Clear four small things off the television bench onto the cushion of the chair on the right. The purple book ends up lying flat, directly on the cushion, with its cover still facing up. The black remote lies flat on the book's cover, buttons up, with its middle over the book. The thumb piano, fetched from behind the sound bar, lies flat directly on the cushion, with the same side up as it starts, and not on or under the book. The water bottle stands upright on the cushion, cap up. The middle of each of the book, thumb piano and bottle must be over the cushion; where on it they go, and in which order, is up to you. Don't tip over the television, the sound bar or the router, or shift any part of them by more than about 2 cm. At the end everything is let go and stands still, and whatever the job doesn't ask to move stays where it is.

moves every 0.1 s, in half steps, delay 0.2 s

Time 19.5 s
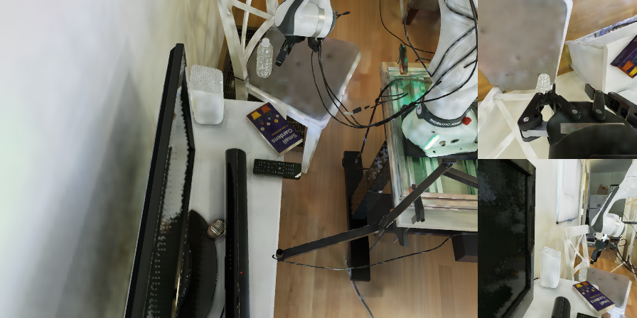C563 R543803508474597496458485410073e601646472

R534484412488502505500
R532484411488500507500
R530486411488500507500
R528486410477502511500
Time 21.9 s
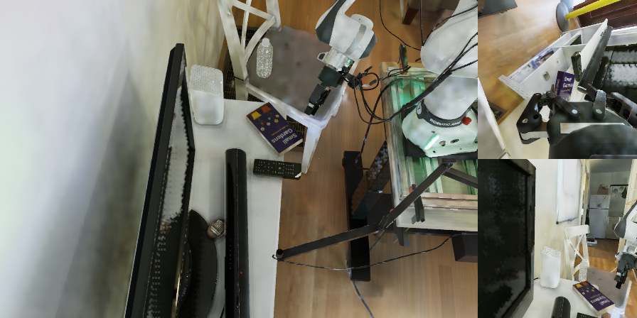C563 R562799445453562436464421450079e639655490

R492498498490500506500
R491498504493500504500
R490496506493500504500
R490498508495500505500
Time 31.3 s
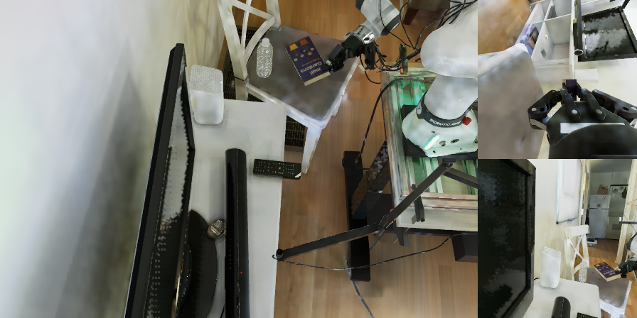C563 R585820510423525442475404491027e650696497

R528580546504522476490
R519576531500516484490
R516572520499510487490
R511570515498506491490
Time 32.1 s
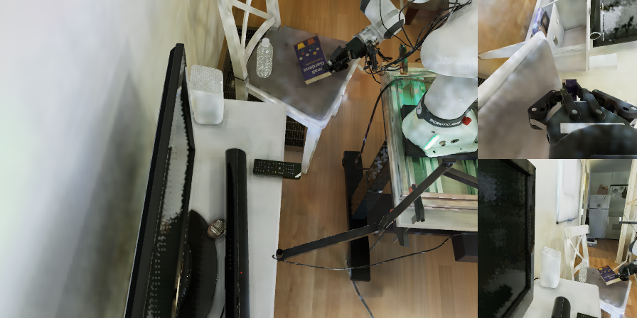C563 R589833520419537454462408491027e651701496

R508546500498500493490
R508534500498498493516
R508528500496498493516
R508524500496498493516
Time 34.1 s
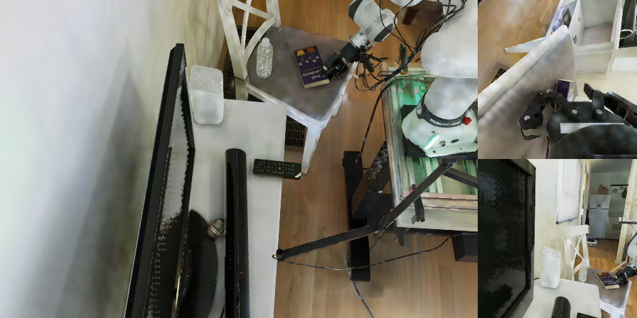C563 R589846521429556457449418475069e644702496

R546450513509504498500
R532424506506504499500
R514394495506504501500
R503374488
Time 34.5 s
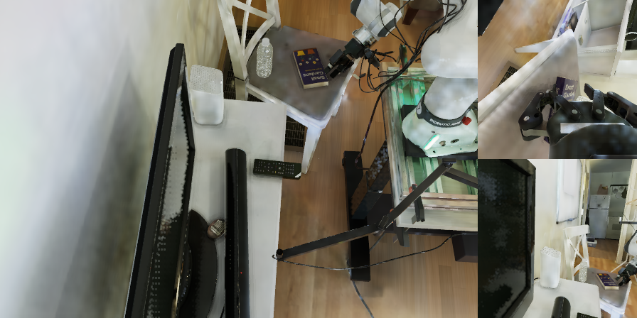C563 R595844524433561459446421471070e643696497

R498396483
R498426481
R499456477
R499478477
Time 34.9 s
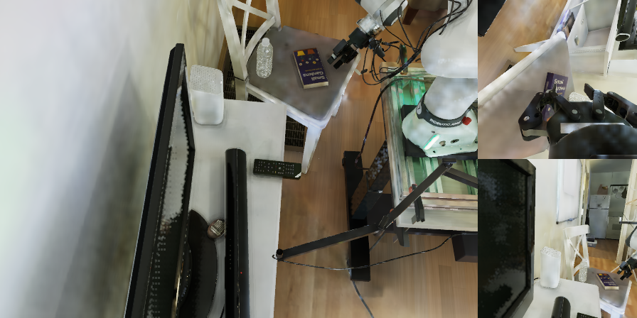C563 R596831526433562459446422470070e644685498

R498490481
R499492485503504503500
R502492492
R503494497
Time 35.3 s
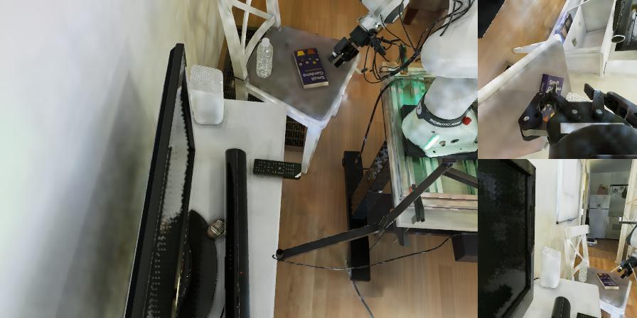C563 R596828524433561459446421470070e644681497

R502496499
hold
hold
R496502501
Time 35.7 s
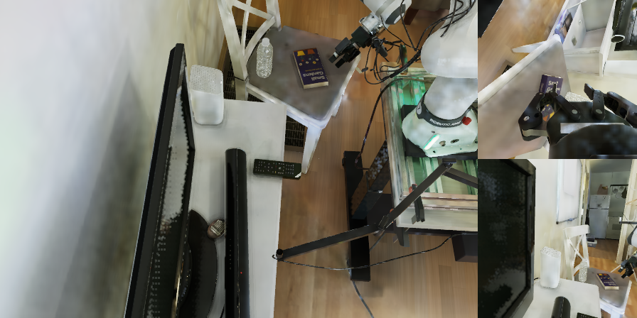C563 R597827523432561460446421470070e645679497

R495504503
R497504503
R500504502
R500504502
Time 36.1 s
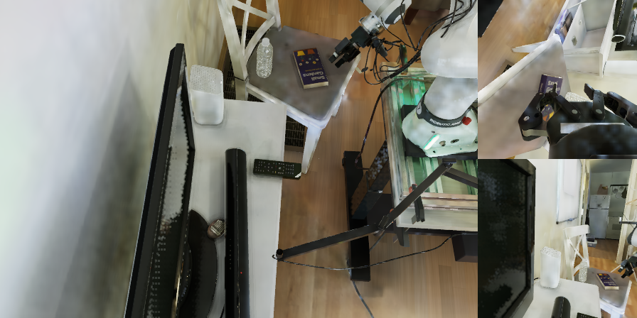C563 R596826523432562461446421469070e645678497

R500504502
R500504502
R486492482505494495500
R472480462511486490500
R460466439515476487500
R453452423519470482500
R453442416521468481500
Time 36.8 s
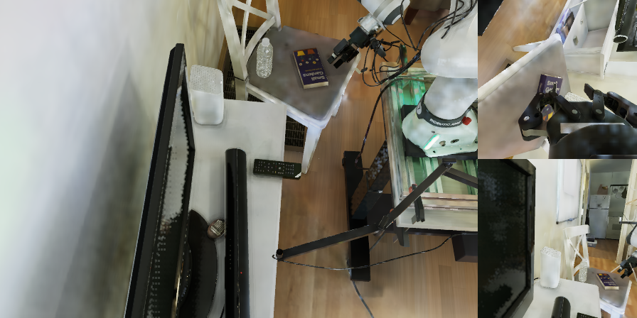C563 R594827522433564461446423466070e643676497

R456438413522468479500
R460436412522468479500
R466436413521468481500
R467438416521468481500
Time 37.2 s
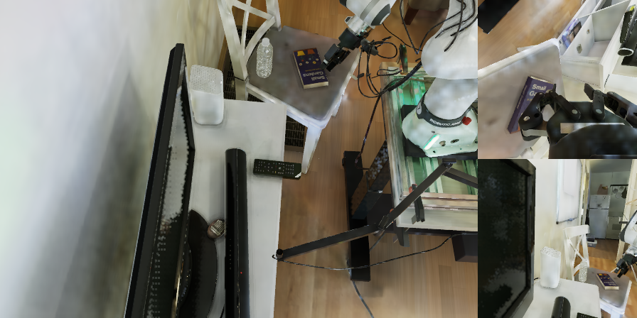C563 R585822512445572459446431451070e635666494

R467438418521470481500
R466440420523470481500
R464440419523470481500
R464438421523470481500
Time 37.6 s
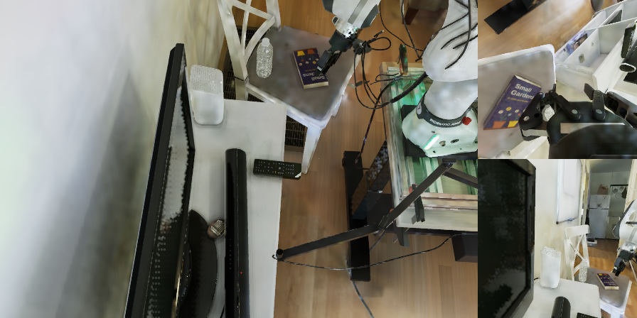C563 R578815500458581459449442437070e625654488

R463438423521472481500
R463438425521472481500
R463440425521474481500
R463444425523472481500
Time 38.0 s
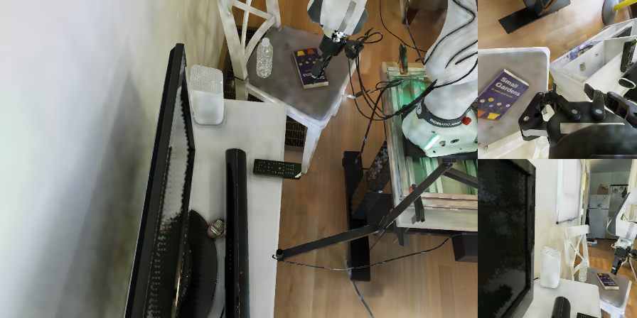C563 R571809489471588463456453423070e615645479

R463446423524470479500
R463450423524470479500
R465454423524470479500
R467458424526470480500
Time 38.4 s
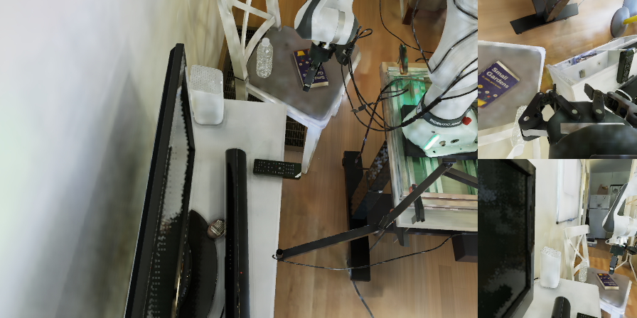C563 R564803477483594469464465413070e605637467

R469462424526470480500
R468468422522478485500
R468472422517484490500
R468476422514490495500
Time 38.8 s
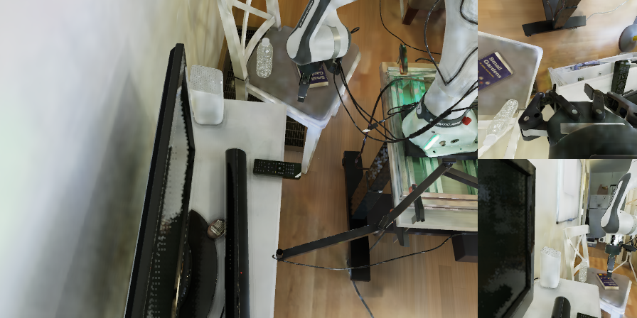C563 R557799464496598478476478406070e596632452

R471482425511494497500
R471486425511496499500
R472490423511496499500
R470496421511494499500
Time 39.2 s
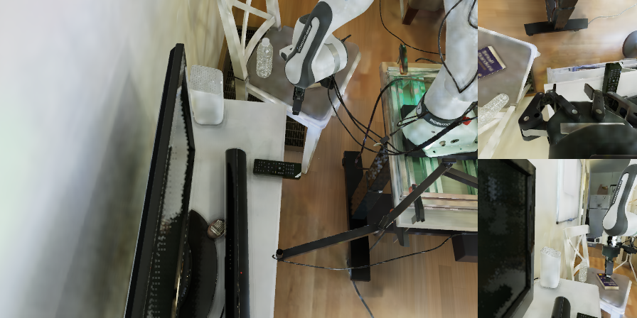C563 R552797451499599484481484403070e591630440

R469498416511494499500
R469504416513494499500
R469508416513496499500
R469514418513496499500
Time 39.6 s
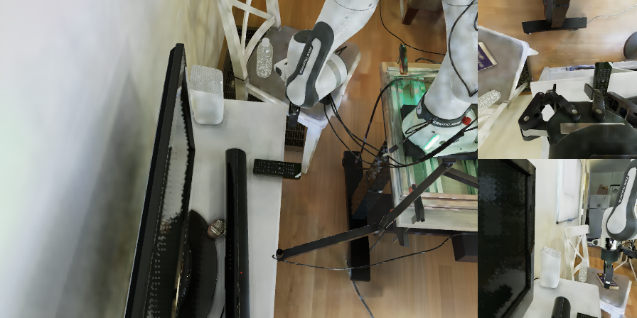C563 R547796438500599488484488402070e587630431

R469518418511496499500
R466522420511496499500
R461522424511496499500
R465520448508496500500
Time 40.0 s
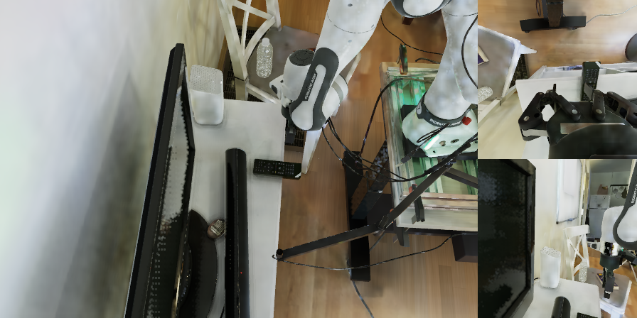C563 R544797424500600492486492401070e585631420

R468520455508496500500
R470518464508498500500
R471516468508498500500
R471516468506498499500
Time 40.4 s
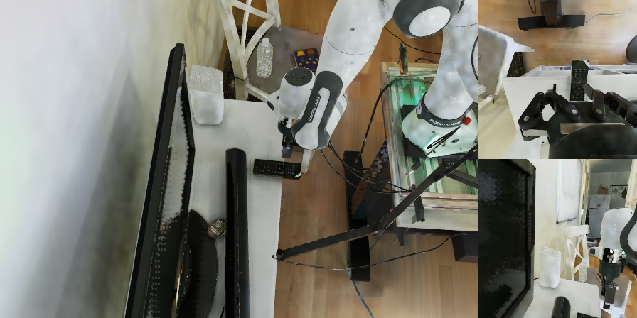C563 R541799413500600495488495401070e583633410

R475514475
R478512480
R481512487
R481510487504498499500
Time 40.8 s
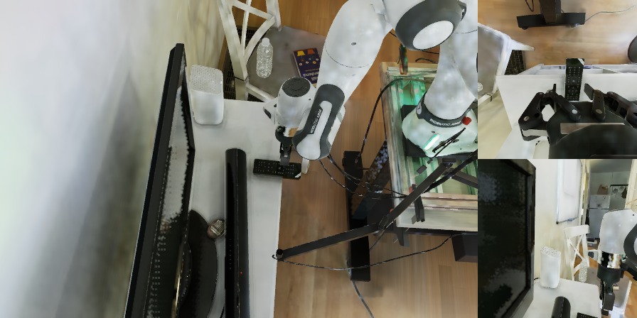C563 R539800408500600497489497401070e582634405

R482510483
R482510481
R482510479
R483510485
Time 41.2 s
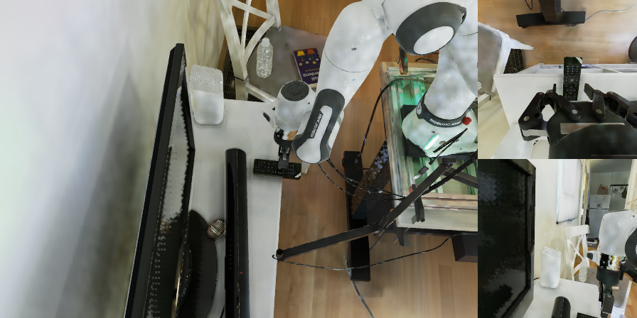C563 R538801407499600498490498401070e582635403

R485508492
R488508497
R488506499
R490506500
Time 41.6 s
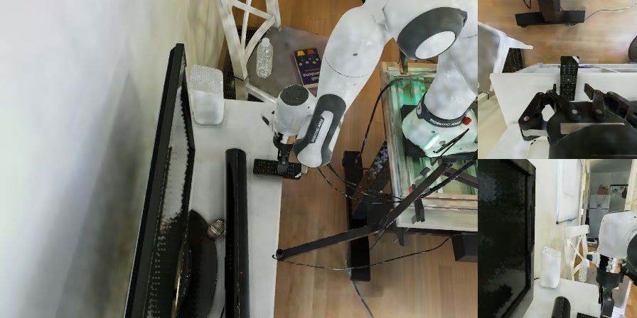C563 R537801404499600499490499401070e582636401

R488506499
R493506496
R497504495
R499504496
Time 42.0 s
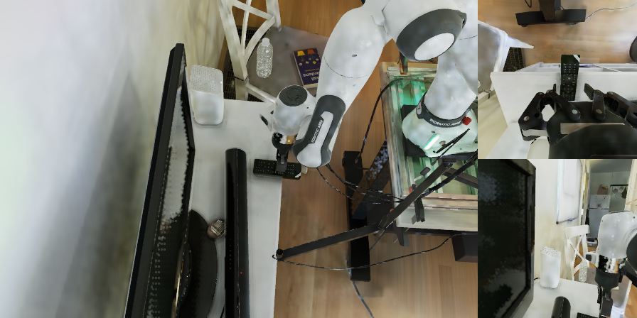C563 R536801405499600500490499401070e582636400

hold
hold
hold
hold
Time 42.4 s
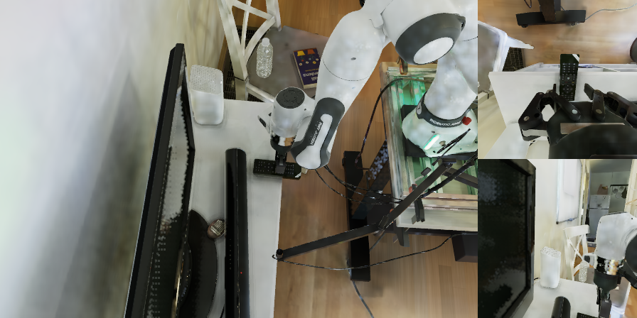C563 R535802404500600500490500401070e581637399

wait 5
R502512500
R500528500500502500500
R500542498
R499556498
R495562497501504502500
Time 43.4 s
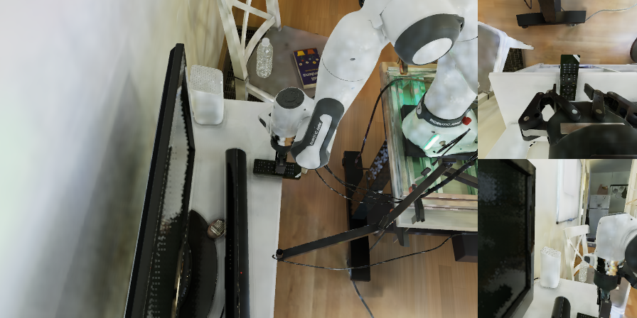C563 R536803404501600500490500401070e580638399

R490564498501504504500
R488564497501506504500
R487560495501506506500
R486544497501506506500
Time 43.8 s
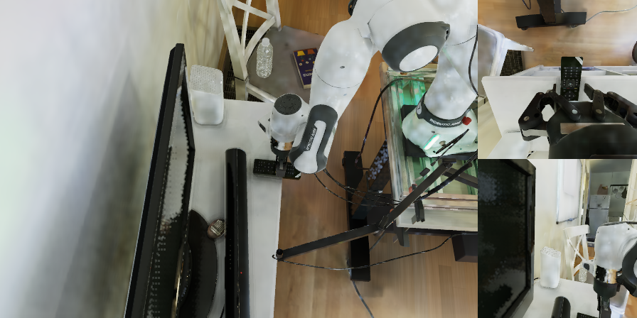C563 R537810404503600500489500401070e576643400

R486530497501504506500
R488516497501504506500
R489508495501504506500
R491504496501504506460
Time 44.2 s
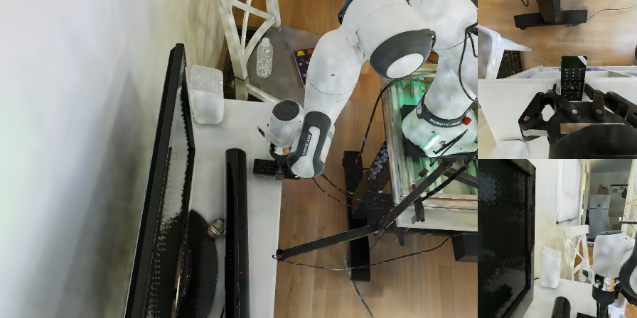C563 R537816404503600500488500401070e573649400

R493504496501504506460
R495504497501504506460
R498504500499502504460
R500504502500500502460
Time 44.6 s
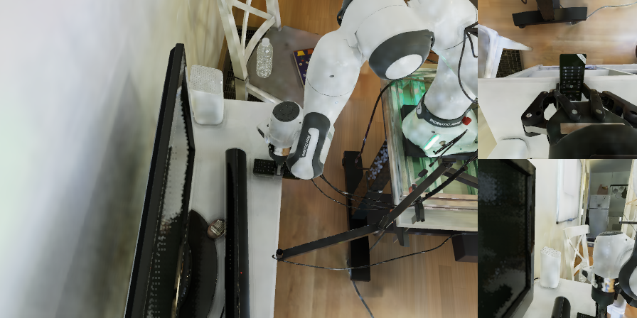C563 R536816404501600500487500401056e573649400

R503504503500498500460
R503504503500498498460
R503504503
R503504503
